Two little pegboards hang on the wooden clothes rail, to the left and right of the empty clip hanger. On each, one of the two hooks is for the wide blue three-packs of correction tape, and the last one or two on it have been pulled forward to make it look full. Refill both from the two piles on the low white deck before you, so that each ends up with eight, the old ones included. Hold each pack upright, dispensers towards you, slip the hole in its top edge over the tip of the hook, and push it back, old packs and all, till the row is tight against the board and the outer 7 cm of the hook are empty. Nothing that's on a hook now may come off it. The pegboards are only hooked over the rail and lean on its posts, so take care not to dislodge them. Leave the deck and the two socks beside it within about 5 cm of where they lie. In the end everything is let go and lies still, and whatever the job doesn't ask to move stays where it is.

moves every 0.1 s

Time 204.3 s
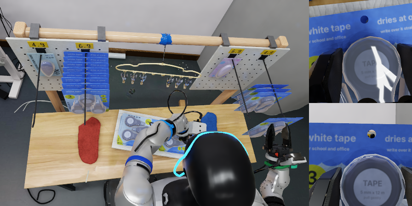C563 R630653311491449586600498509047e618666233 L580727317554584491486499401046e527664295

R500501506 L498503499499500501483
R500502506 L498499500500500501483
R500503507 L499496498500500500483
R499504506 L498492500499495501490
R499504506 L499488503500491500490
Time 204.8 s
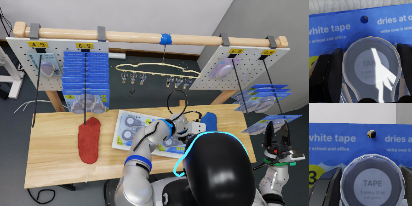C563 R630654313491449586600498509047e618667235 L579727317552585493488499401046e526664296

R499503504 L501489505499484499490
R500502502 L500492506499480498490
R500502501 L500494506499477498490
R500502501 L498496507499476498490
R500502501 L499496506498476498490
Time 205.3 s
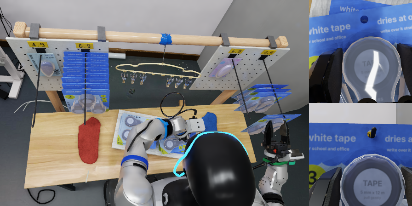C563 R630654314491449586600498509047e619667236 L577725320551585510519500402046e521664297

L498496507498476498490
L497495507499476498490
L497495508499476498490
L496495508499476498490
L496494508499476497490
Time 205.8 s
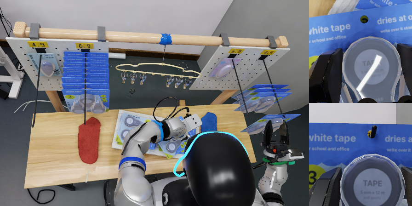C563 R630654314491450586600499509047e618667236 L573726323545586526550501413046e519667295

L496494506499476497490
L495494506500476497490
L493495507500476498490
L495494506500477497490
L496493506500476497490
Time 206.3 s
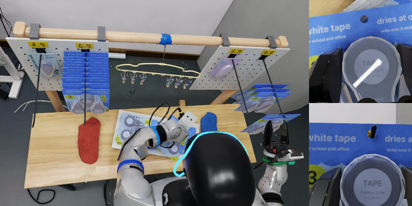C563 R630654314491450586600499509047e618667236 L568726326532586541577502436046e517673292

L496494504500476497490
L496496504500478497490
L496498504500481497490
L498499503500484497490
L498500502500485497490
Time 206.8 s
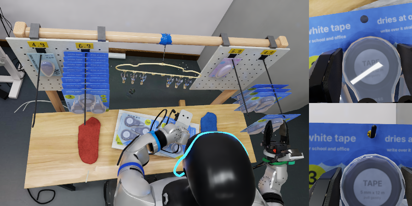C563 R630654314491449586600499509047e618667236 L565727327517585550594502465046e519677288

L498501502500486497490
L500500501500491497490
L502500500500496498490
L502502499
L502502499
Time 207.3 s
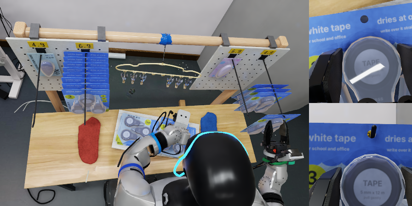C563 R630654314491449586600499509047e618667236 L564727328513585551597500475046e519678287

L502501499
L501500498
L501500498
L501500498
L501500498
L501500498
L501500498
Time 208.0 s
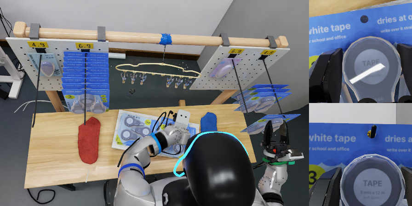C563 R630654314491449586600499509047e618667236 L564727328514585551597499475046e519678287

L501501498
L501501499
hold
R500501504 L501501499500500500519
R500502508 L501500499500500500519
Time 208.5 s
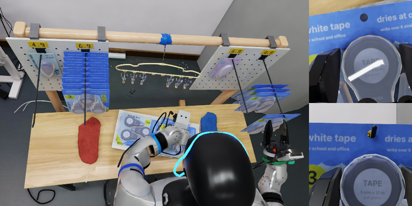C563 R630654314491449586600499509047e618668236 L564728328514585551597500475049e520678286

R500503516 L501498500500501500514
R500502522500500500490 L501494502
R498501529 L501486502501506499500
R498502532501501500490 L501478503501510499500
R498503534 L495474504502507498500
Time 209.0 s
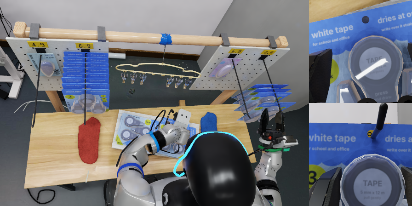C563 R629654326492447584600500510047e619671246 L563724328516585551594501467063e517678287

R498503535 L493473503502502497500
R499503525 L479477504504497496500
R499503517 L470481503504495496500
R499502508 L474486503504495496500
R499499505500499499518 L477489500504496496500
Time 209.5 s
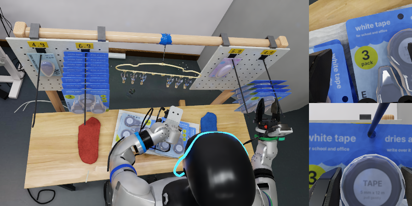C563 R629656334493447585600500508048e619674254 L553718328516582555596501470063e506679286

R499499502501499499518 L470494499504495496500
R499499502501499499514 L472496500503495497500
R499500496 L472493500504495497500
R499501490 L469492499505494497500
R499501489 L470493500504495497500
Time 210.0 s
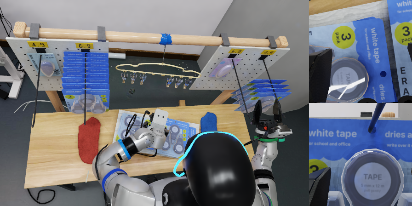C563 R628657333492448585600499509064e619674253 L539718325513580558597501477063e495680279

R492510488496501501500 L477491501505496497500
R485521487491502501500 L479492501504496497500
R481524489489501500500 L478494500504495498500
R478524491489500500500 L485494502503497498500
R477528490487501501500 L488494503503497499500
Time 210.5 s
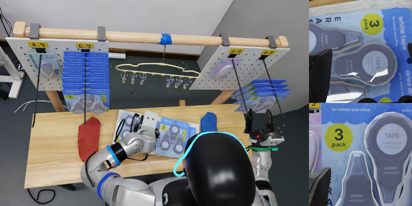C563 R623666327495461592600501506064e618673244 L531717323512578561598500481063e488679274

R475533488485502501500 L488494503503497499500
R482521492491501500500 L492495502502498499500
R481521494490500500500 L495496503
R479526494487501501500 L498496504
R475531493485501501500 L497497504
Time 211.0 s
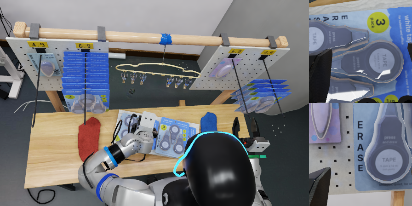C563 R615677323498478598600502503064e616672237 L529717323512578562598499482063e486678273

R472532495484501501500 L497497504
R471534497483501501500 L497497504
R473532498484501501500 L497497503
R472532500483501501500 L498498502
R470533502482502501500 L499498501
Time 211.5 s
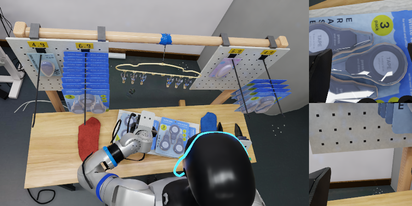C563 R605691322501502600600502499064e614672235 L528716324511577563599500483063e486678273

R472530502484501501500
R471530503483501502500
R469531505481501502500
R471526504484500502500
R470527503482500502500
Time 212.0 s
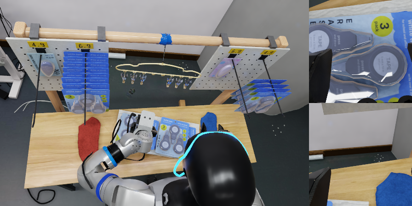C563 R594702325504526597600502495064e612677241 L528716324511577563599500483063e486678273

R469528504480501502500
R473521503484500502500
R471523500481500501500
R468523501479500501500
R460524502475499502500
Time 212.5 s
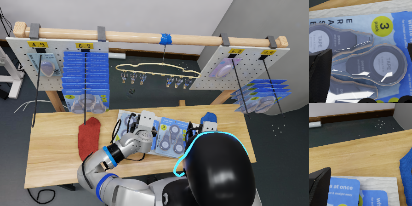C563 R582710328507550587600501492064e607683252 L528716324511577563599500483063e486678273

R462523499475499501500
R474520495481498500500
R478516496484499501500
R480513497485500501500
R477510500485499502500
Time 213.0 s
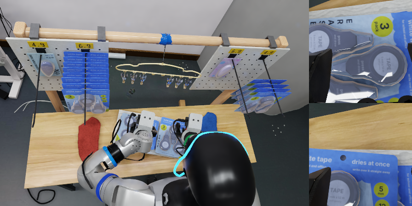C563 R573716328507569572600500490064e598688262 L528716324511577563599500483063e486678273

R484508498489498501500
R486507497491498501500
R486505498492499501500
R485504499492499501500
R486504499493498501500
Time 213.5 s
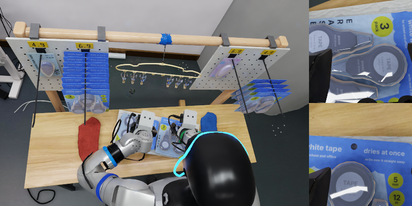C563 R569719328508579561599498489064e593688268 L528716324511577563599500483063e486678273

R487503499494498502500
R487503499495498502500
R485502499495498502500
R487501500496497501500
R490500500498497501500
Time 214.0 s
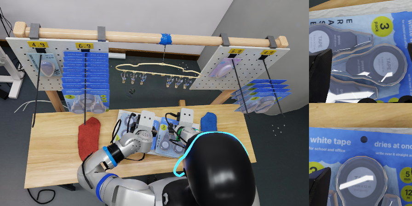C563 R566721327508584554599498489064e589688270 L528716324511577563599500483063e486678273

R492499500499497501500e493501501
R492498500e493501500
R493497501
R493498500
R494498500
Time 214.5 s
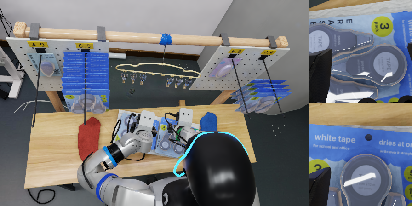C563 R565721327507585553599498490064e588688271 L528716324511577563599500483063e486678273

R495498500
R497498501
R498498501
hold
hold
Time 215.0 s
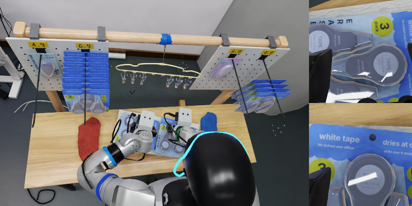C563 R564721327506585553600498491064e588688271 L528716324511577563599500483063e486678273

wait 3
R500507501
R500513501
R500518500
R502520498
R503517498
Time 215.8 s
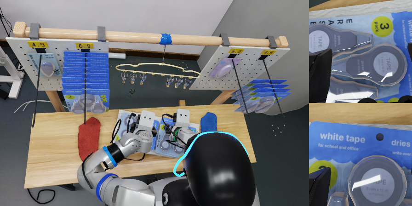C563 R563725328505584554600500492064e588688270 L528716324511577563599500483063e486678273

R502513498
R502508498499500500495
R502505498499500500495
R502504498
R502503498
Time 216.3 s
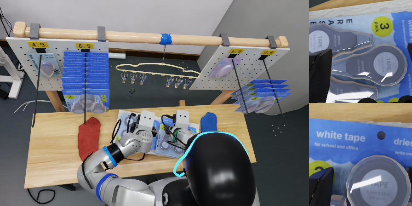C563 R563727328504584554600500492059e588688270 L528716324511577563599500483063e486678273

R502503498
R502503498
R502503498499501499469
R501502498500500499469
R501501499500500499482
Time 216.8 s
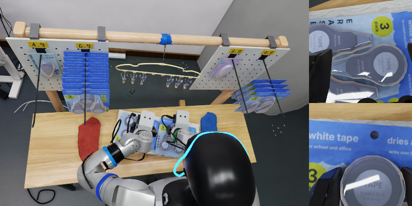C563 R564728327505584553600500492046e589688270 L528716324511577563599500483063e486678273

R500501499500500500483
R501501499500500500483
hold
hold
R501498499
R501495499501500499490
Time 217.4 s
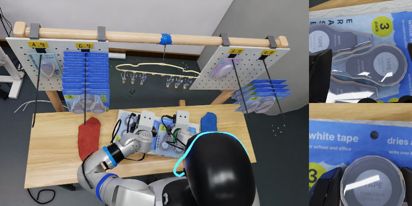C563 R564728327505584554600499492046e589688269 L528716324511577563599500483063e486678273

R500486500506500498490
R500477502511500498490
R497479504511500499490
R497485505507500500490
R498492505503500500490
